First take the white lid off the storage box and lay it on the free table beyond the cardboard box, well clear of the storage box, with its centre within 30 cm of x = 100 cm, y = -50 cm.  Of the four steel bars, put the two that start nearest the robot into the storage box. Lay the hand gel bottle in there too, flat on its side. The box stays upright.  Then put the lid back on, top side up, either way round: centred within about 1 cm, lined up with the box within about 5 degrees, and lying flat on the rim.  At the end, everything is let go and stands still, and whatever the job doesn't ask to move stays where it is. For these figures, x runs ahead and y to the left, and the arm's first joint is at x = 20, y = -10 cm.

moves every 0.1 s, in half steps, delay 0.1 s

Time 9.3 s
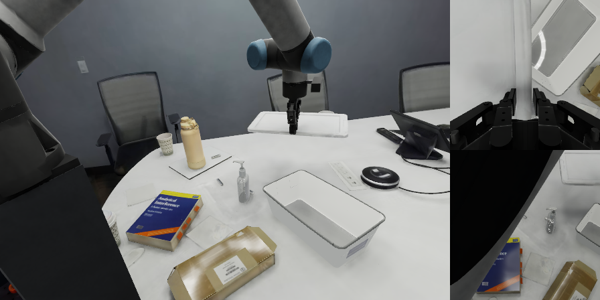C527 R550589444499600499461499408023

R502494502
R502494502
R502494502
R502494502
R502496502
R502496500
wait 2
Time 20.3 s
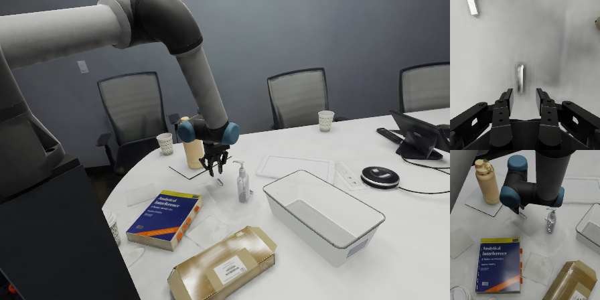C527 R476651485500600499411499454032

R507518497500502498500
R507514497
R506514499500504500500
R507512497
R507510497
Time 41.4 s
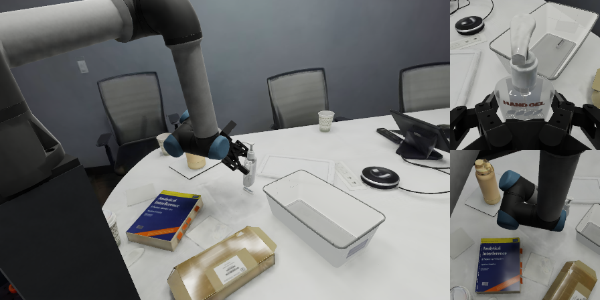C527 R515621444569567472459504409068

R588420439526514530490
R588420439526514530490
R588420439528514530490
R588420439527514528490
R586420438527514528490
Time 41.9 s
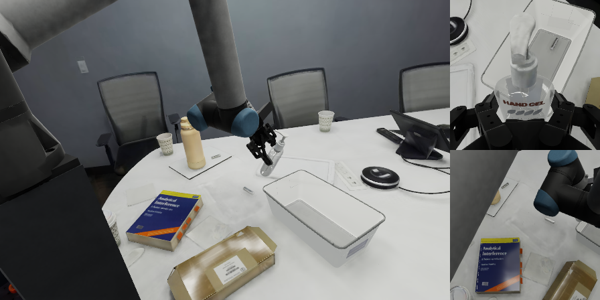C527 R534605430548586482447511416068

R584422438525514528490
R584424440527512528490
R572434450521510525490
R560442459518508520490
R533464478510506510490
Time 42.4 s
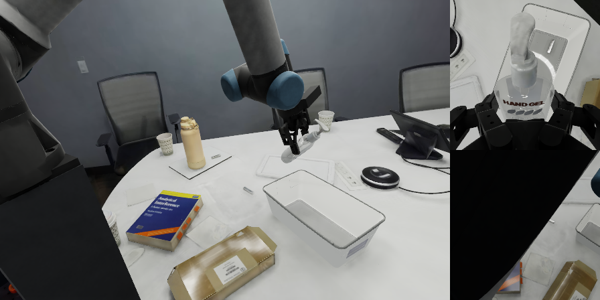C527 R551591416527596495437514424068

R516480491505502503490
R504492503
R504492503
R504492501
R502492500
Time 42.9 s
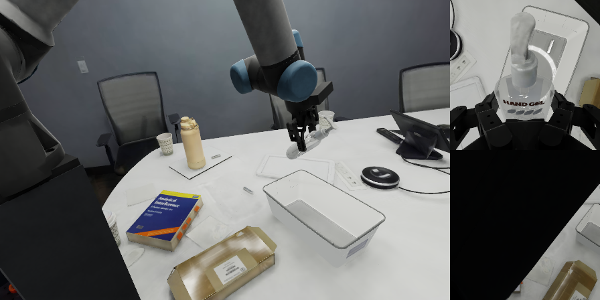C527 R554588414523597498435514425068

R502492502
R502492502
R502492502
R502492502
R502492502
R502494500
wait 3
R504518503502502502490
R511566506509504514490
R518636510520508531490
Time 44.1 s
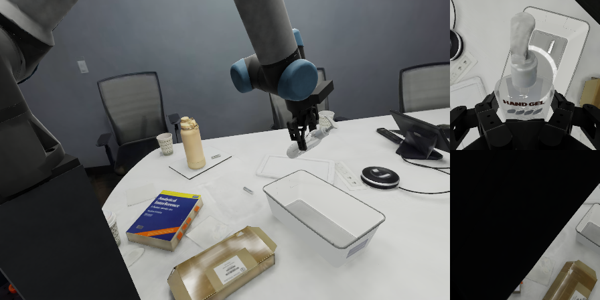C527 R555589415523597499435514426068

R518696510533514546490
R511732506540520555490
R496742501545524558490
R482730496545526556490
R473700494545528548490
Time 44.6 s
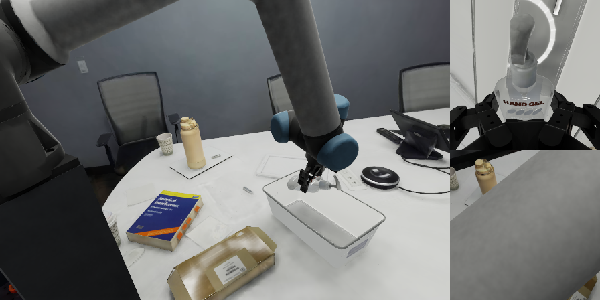C527 R557632417488596525422507438068

R471656492535526538490
R477600493523518525490
R485548495510508512490
R492516498
R494508499
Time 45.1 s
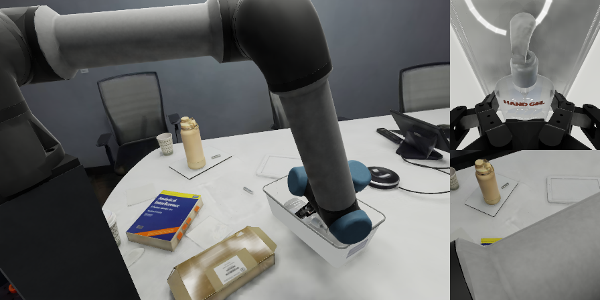C527 R554658416474584547413501451068

R496506499
R494506499
R494506499
R496506499
R496506499
R496506499
R494506499
R494506499
R494506499
R494506499
R494506499
R496504499
R498504500
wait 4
R498500500500500502518
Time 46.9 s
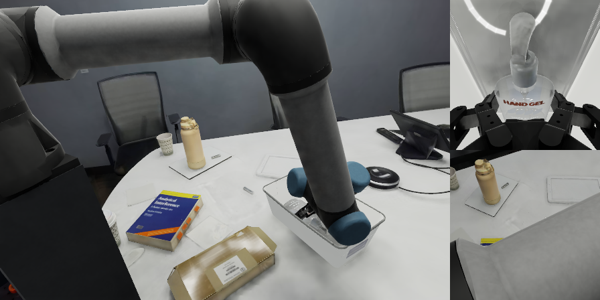C527 R553658416473584547413500451068

R500500500500500500518
R500500500500500500518
R502498500500500500512
R500486500
R500474500
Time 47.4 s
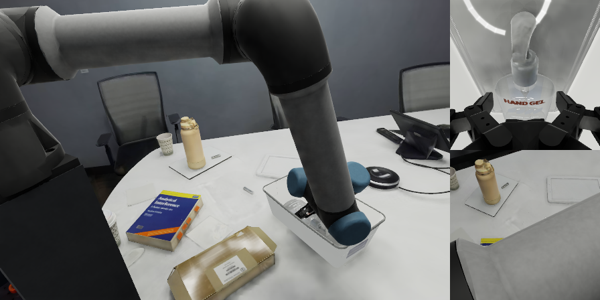C527 R553658416473584547413500451085

R502446502
R501426506498500498500
R490404518493498492460
R479396530488494489460
R463402550481492484460
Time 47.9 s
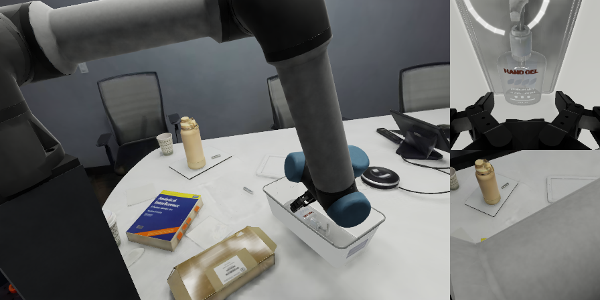C527 R551645417474585545413499450075

R455412560475490481465
R445422570472490478479
R443424570470488479490
R443430570472490480500
R443432568472490480500
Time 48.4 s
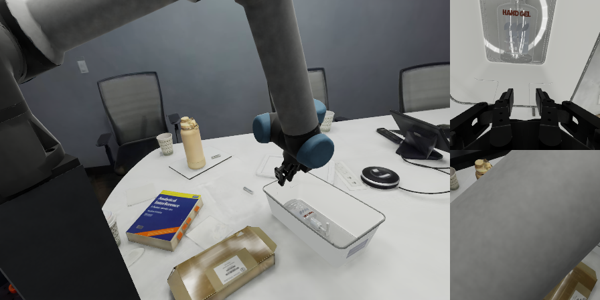C527 R539628430483595525418500443032

R453442558477492481500
R464450548481492484500
R482470527491496492500
R493482513
R502492502
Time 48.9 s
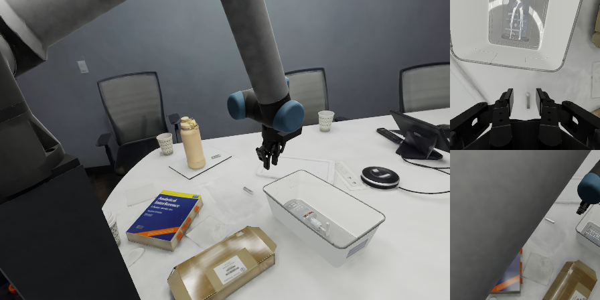C527 R530619440493599509421500439032

R504492503
R504492503
R504492503
R504492503
R505492503
R504494503
hold
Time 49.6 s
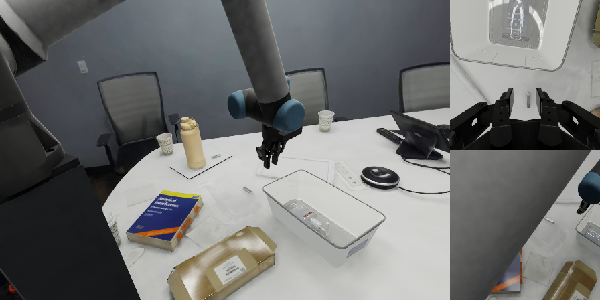C527 R530618441493599510421500439032

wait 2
R478538536496498497500
R419624612487496493500
R352704671482492488500
R378658626486494491500
R403614576491496492500
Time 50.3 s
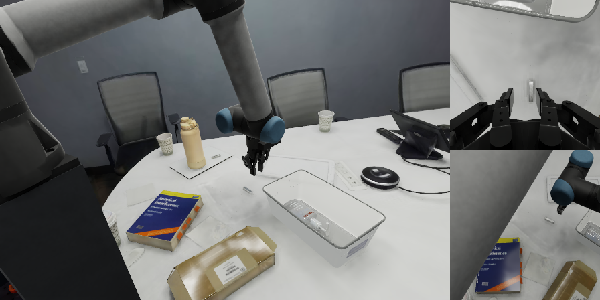C527 R515640460498600503423500437032

R461544522
R470536518
R496506497
R498506498
R496506497
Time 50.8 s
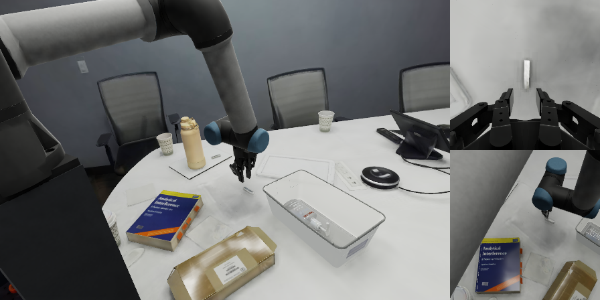C527 R507649467500600500423500436032

R497506495
R496506497
R497506495
R496506497
R496504497
R498504498
R498504498
R498504498
R498504498
R498504498
R498504498
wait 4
R503508496
R506516493
R506520491
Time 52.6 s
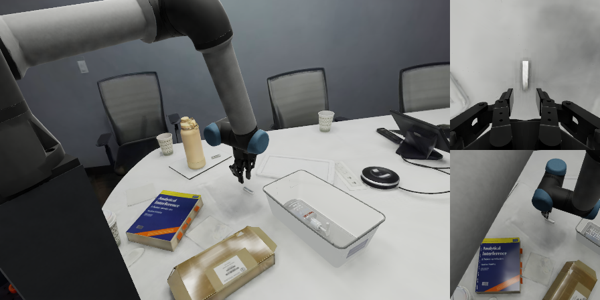C527 R506650466500600500423500436032

R506520493
R506516493500502500500
R507516495
R505512495
R505512495
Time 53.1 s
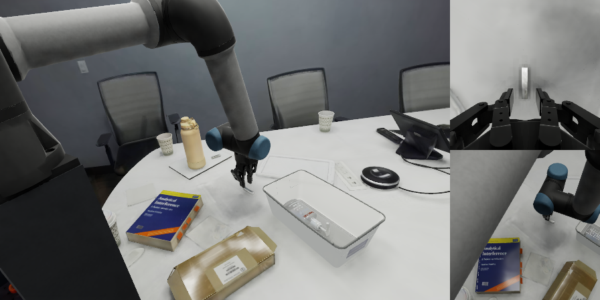C527 R508654464500600500423500436032

R503510495
R503512496
R503510496
R503508496
R505506497500502500500
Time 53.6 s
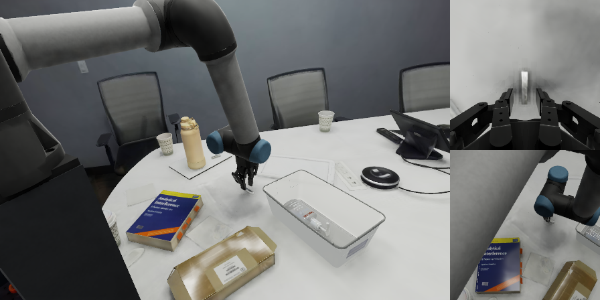C527 R508657463500600500423500437032

R502506498
R502506498
R502506498
R502506498
R503506496
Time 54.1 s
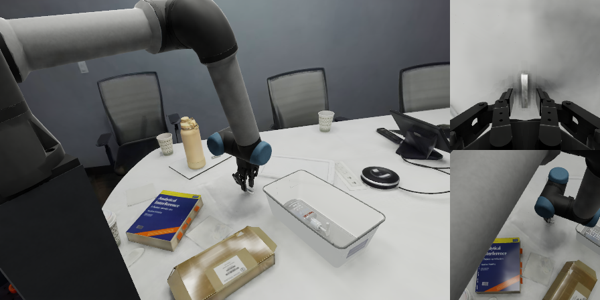C527 R509658463500600500422500437032

R501504496
R502504498
R502504498
R502506498
R503506496
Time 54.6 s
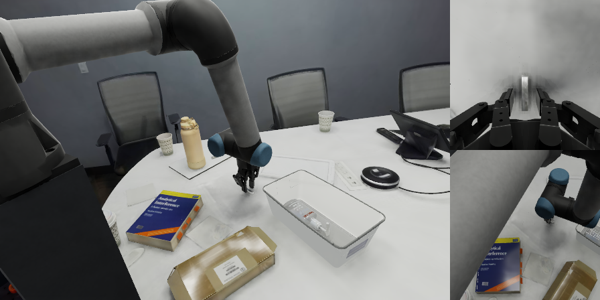C527 R509659463500600500422500437032

R502506498
R502504498
hold
hold
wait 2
R500500500500502500468
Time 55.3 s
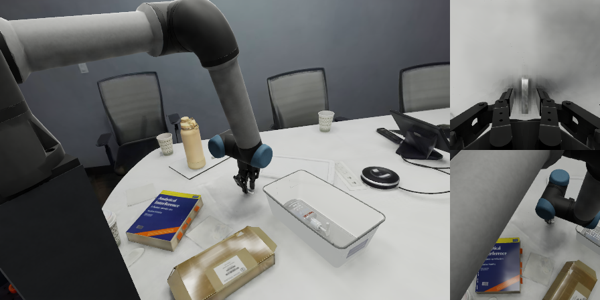C527 R509660462500600500422500437032

R500498500500502500468
R500496500500502500470
R500496500500500500485
R500494500500500500491
R500494500500500500491
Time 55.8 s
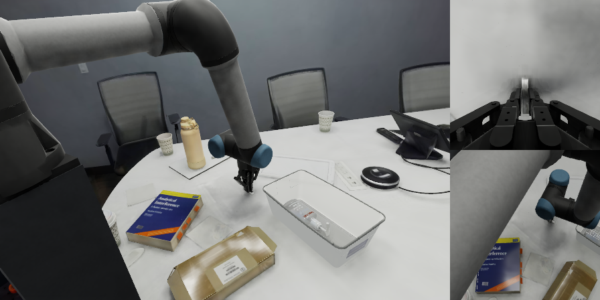C527 R509660462500600500422500438009

R500478500500500500491
R502462500
R504428501
R506406499
R517380487
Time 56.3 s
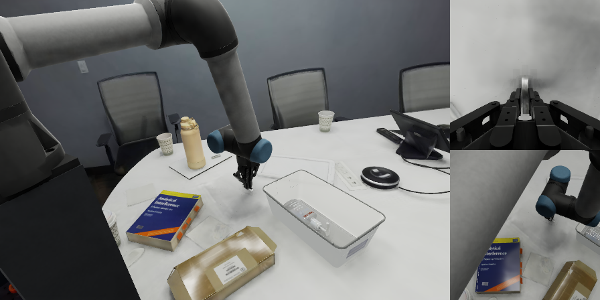C527 R509653461500600500422499438009

R528374475500502500491
R546378456500504500491
R557390444
R568404428502506498491
R571412423
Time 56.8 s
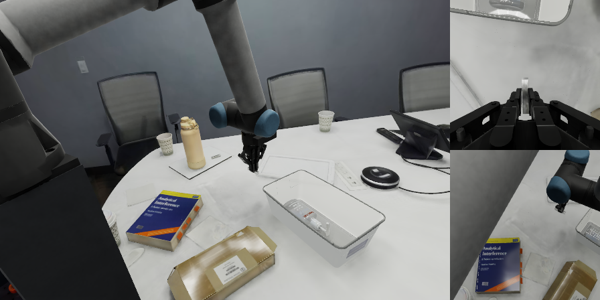C527 R517629453499600499421499439009

R574418419500506498491
R574420419500506500491
R574420417500506500491
R572420417500506500491
R572418419500506498491
